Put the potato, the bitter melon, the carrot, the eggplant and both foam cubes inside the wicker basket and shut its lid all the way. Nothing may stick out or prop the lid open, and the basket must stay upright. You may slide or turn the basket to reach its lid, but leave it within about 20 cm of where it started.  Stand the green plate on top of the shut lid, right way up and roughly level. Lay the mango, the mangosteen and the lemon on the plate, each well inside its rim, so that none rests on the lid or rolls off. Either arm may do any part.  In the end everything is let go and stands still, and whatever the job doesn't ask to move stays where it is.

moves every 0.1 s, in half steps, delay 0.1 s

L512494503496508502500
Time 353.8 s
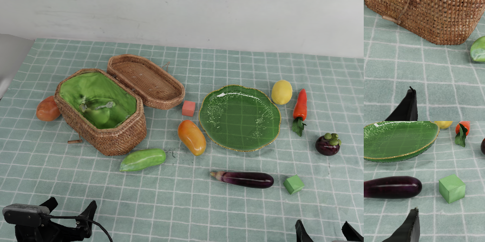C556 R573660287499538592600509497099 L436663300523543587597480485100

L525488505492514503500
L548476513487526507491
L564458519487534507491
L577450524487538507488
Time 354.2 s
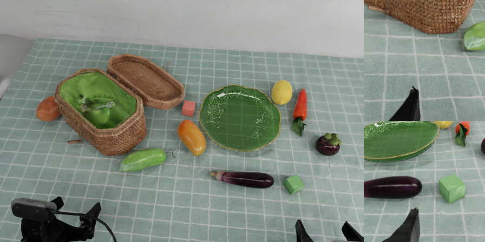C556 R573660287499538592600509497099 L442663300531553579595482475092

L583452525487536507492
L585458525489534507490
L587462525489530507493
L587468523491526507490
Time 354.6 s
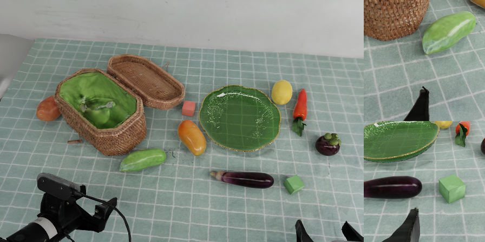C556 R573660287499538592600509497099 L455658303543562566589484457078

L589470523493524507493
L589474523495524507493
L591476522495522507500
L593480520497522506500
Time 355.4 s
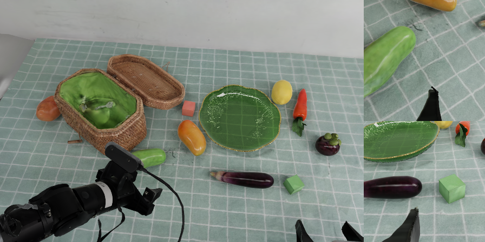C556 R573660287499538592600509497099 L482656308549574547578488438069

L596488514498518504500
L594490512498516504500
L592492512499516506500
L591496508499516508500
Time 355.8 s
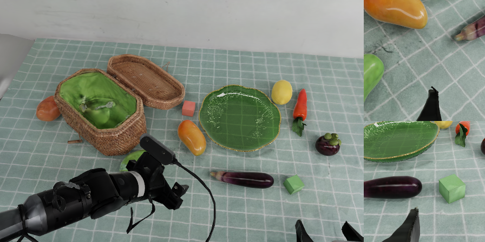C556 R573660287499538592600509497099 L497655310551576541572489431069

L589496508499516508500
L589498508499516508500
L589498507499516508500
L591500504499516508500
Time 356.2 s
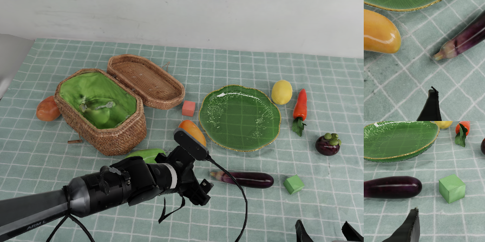C556 R573660287499538592600509497099 L511656312550579536566492425069

L591500504499516506500
L591500502499516506500
L591500502499514506500
L591500500499514506500
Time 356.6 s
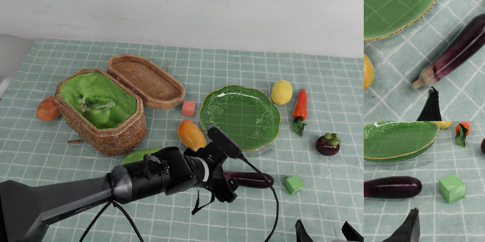C556 R573660287499538592600509497099 L524657314549581532561495421069

L591502500499514506500
L591502500499516506500
L590502498499516506500
L588502497499516506500
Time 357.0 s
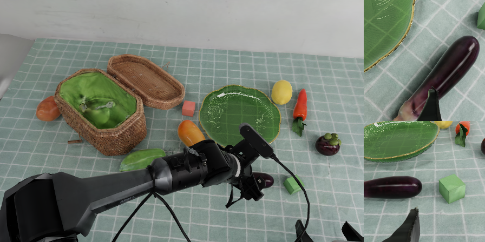C556 R573660287499538592600509497099 L538659315548583528554497416069

L584502495499514506500
L560500494498510504500
L551500492498510504500
L548498493500508502500
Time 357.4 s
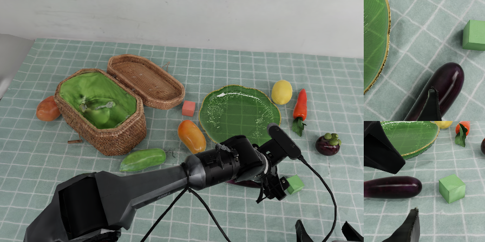C556 R573660287499538592600509497099 L551661316547585525548499412069

L548496493500508502500
L541496492500508500500
L527494493500506500500
L523494493500506500500
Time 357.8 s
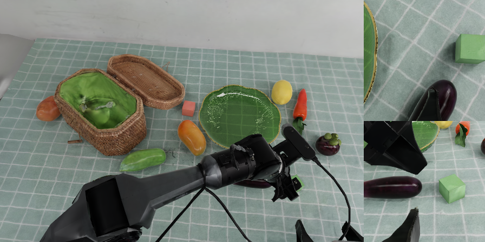C556 R573660287499538592600509497099 L557662316546585523545500411069

L523492491
L523494491
L523494489498506500500
L523494489498506500500
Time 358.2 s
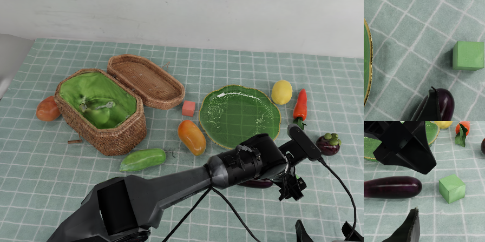C556 R573660287499538592600509497099 L560662316546586523544500410069

L523494491498506500500
L517492490
L511492491
L507492489
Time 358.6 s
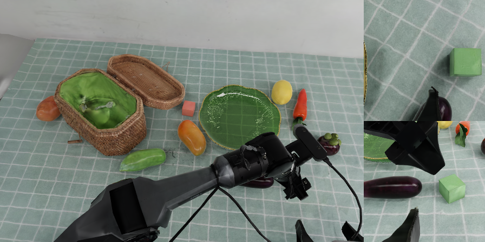C556 R573660287499538592600509497099 L562662316546586522542500409069

L507490489
L507490491
L507490491
L505492491
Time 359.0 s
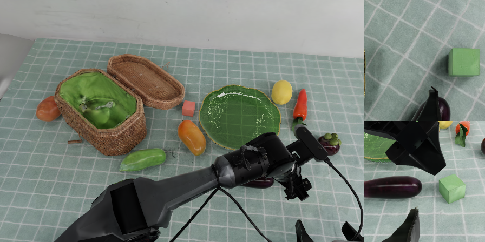C556 R573660287499538592600509497099 L562662316546586522542500409069

L503496494
hold
hold
hold
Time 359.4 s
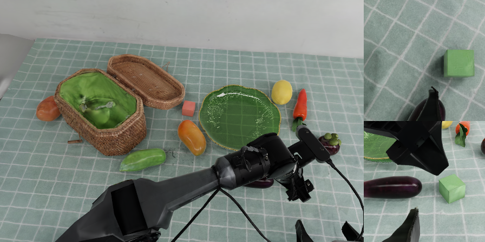C556 R573660287499538592600509497099 L563661315547586521542500409069

hold
L509516505
L517532508502500498500
L523552512
L530562513
L532564515502500496500
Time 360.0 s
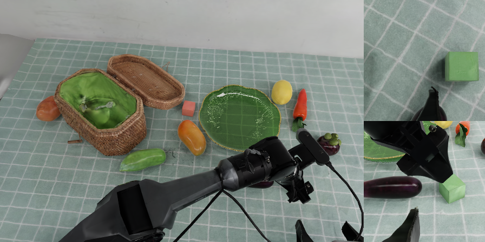C556 R573660287499538592600509497099 L566669315546586521541500409069

L532556515501500494500
L526538513501500494500
L521528512501500494500
L517522512503498494500
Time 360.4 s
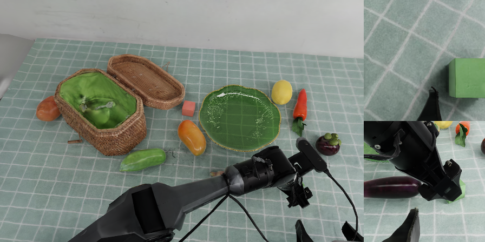C556 R573660287499538592600509497099 L569677316547586520541499409069

L516520514503498494500
L515520512
L511516513
L509512511
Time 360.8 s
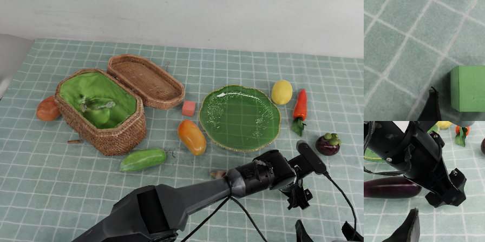C556 R573660287499538592600509497099 L571681317548585520541499409069

L509510511
L509510513
L509512513
L507508511502498496460
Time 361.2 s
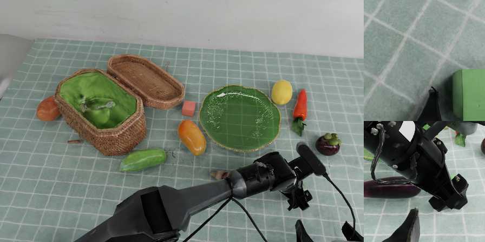C556 R573660287499538592600509497099 L572684317548585521541499409069

L505502512502498496460
L505496512502498496460
L503496510502498496465
L503496510502498498472
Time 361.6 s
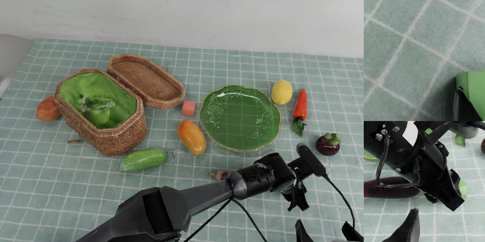C556 R573660287499538592600509497099 L572685317548585521541499409028

L501498510502498498472
L501498508502498498472
L499500508
L499500506
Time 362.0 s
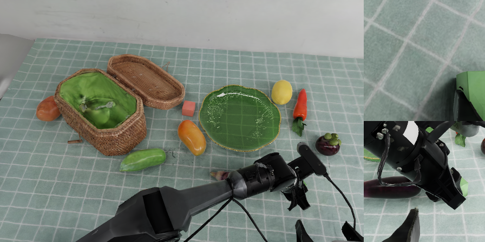C556 R573660287499538592600509497099 L573684318549584521541499409028

L496500504
hold
hold
hold
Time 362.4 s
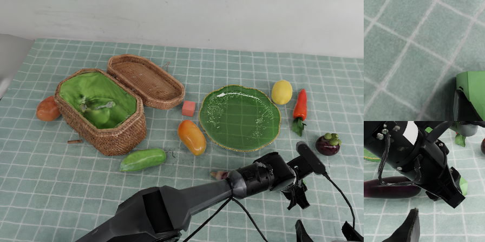C556 R573660287499538592600509497099 L573685318549584521542499409028

hold
L496472498
L492448497
L472416505
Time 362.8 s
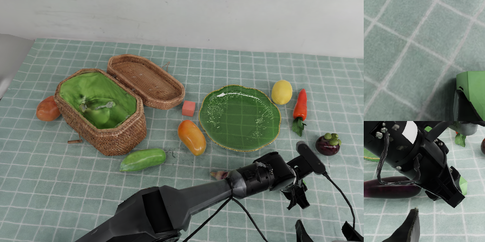C556 R573660287499538592600509497099 L572683318549584521542499409028

L453396511498498502490
L440404521499496506490
L433424527497494508490
L428452526495494511490
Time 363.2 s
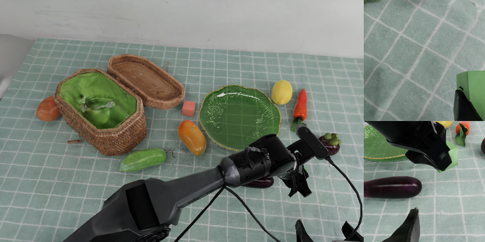C556 R573660287499538592600509497099 L565664322549584524544499410028

L426466524495494513490
L426472524495494513490
L424472524495494513490
L424474524495496511490
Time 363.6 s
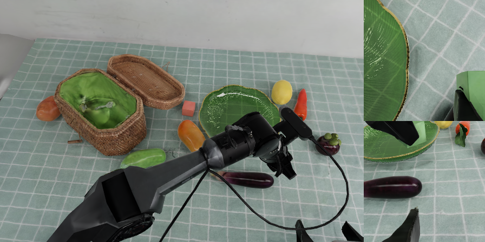C556 R573660287499538592600509497099 L555659327544586525548500412028

L422478526495496511490
L422480526495494511490
L422482524495494511490
L420482523495494511490
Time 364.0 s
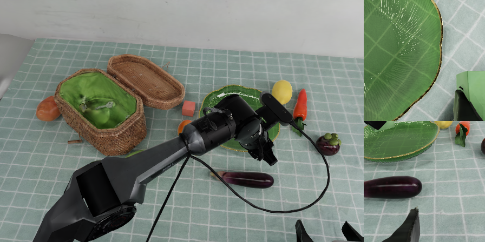C556 R573660287499538592600509497099 L543654333539588526552502415028

L420482523495494511490
L420484523495494511490
L420486523495494509490
L418488521495494509490
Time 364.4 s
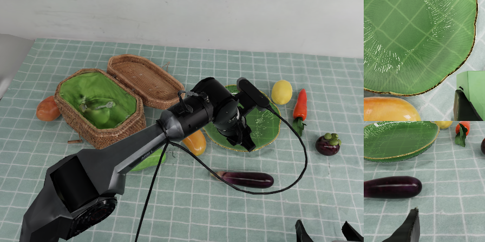C556 R573660287499538592600509497099 L528649339533590527557504418028

L418490521497494508490
L420490519497494508490
L420490519497494506490
L418492521497494506490
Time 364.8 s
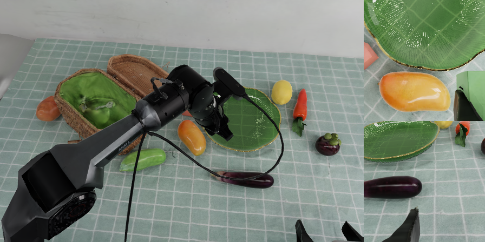C556 R573660287499538592600509497099 L515646344529591529560506421028

L418492521497494506490
L420494519497494506490
L419494517497494506490
L419496517497494506490
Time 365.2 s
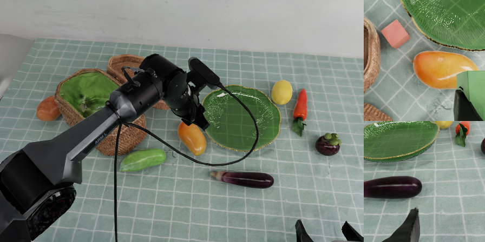C556 R573660287499538592600509497099 L501644349525592531564509424028

L419496517497494506490
L419498517497494506490
L419500517496494504490
L421502517496494504490
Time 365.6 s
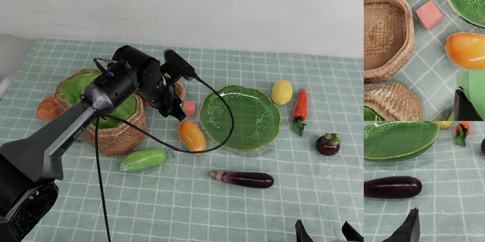C556 R573660287499538592600509497099 L487642353520592534568511428028

L422502518496494504490
L424504518496494504490
L422508518494494505490
L424514518494494505490
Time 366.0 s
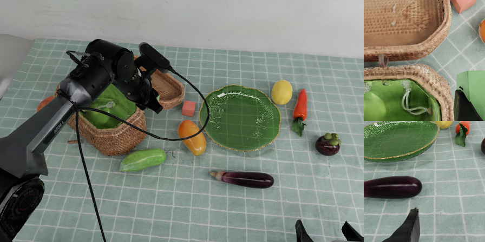C556 R573660287499538592600509497099 L473642358516592535571513431028

L424518518492494505490
L427526518490494505490
L430532520488494505490
L434548519487494507490
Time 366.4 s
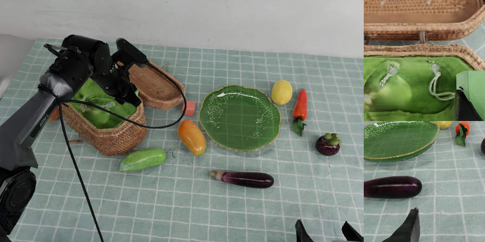C556 R573660287499538592600509497099 L461643362512593535574515435028

L438560519483494508490
L444568518481496508490
L445574516481496508490
L449576514479496506490
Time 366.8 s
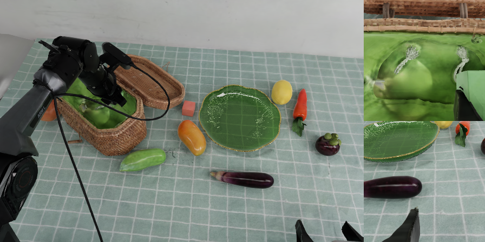C556 R573660287499538592600509497099 L449653366506596528577513437028

L451576511481496506490
L454578507479498506490
L460576502479498506490
L474554499484500504490
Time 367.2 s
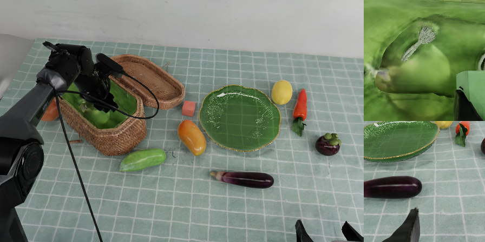C556 R573660287499538592600509497099 L441665368503598518579509439028

L477548496486502503490
L481544494486502503490
L481546492486502503490
L483544492486502503490
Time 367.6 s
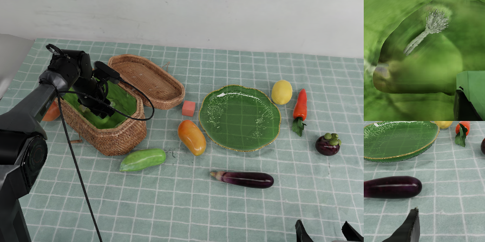C556 R573660287499538592600509497099 L438671368501599514579507439028

L487538491488502501490
L489536491490502501490
L493532491490502501490
L495532492490502501490
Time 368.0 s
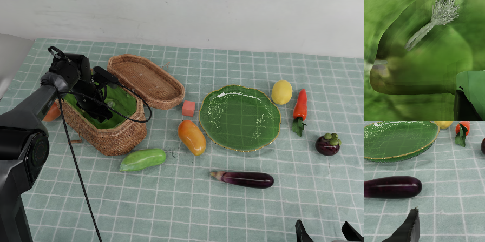C556 R573660287499538592600509497099 L436675367500600509579505439028

L495530494490502501490
L493530495490502501490
L495524494492502501490
L498516496494502501490
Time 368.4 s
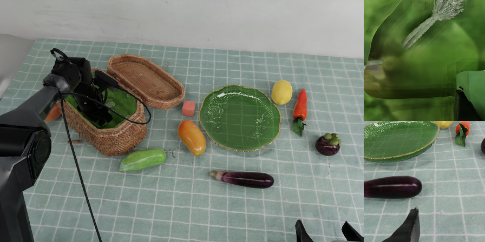C556 R573660287499538592600509497099 L435679366500600506579504439028

L500510496
L500508498496504500525
L500508498496504500525
L500508498496502500520
